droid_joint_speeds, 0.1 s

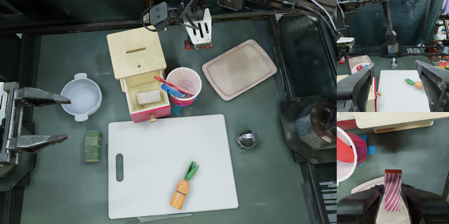R joints -37 17 -6 1 79 -38, 252 -121 136, -3 0 -100, 100 4 -3, 25. L joints 2 -54 68 1 -16 -4, 10 170 294, 2 -100 3, -100 -2 7, 63. Camera -123 -13 715, 29 -2 -96, -8 -100 0

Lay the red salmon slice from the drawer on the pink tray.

[-0.16, -0.27, 0.58, -0.03, -0.24, -0.08, 0.78, 0.00, 0.00, 0.00, 0.00, 0.00, 0.00, 0.00]
